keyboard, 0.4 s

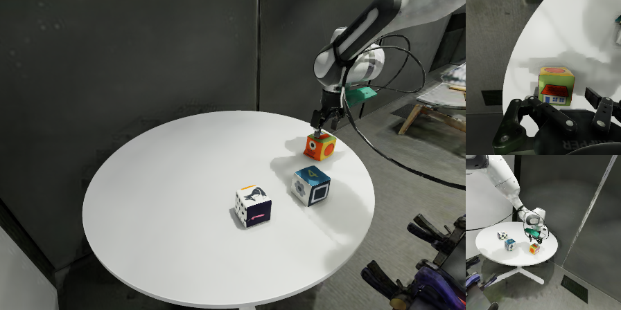R 314 446 776, -2 100 2, -84 -1 -54, 88. Camera 549, -3 56 83, 100 5 0

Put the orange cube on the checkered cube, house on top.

> a5 f6 w11 q1
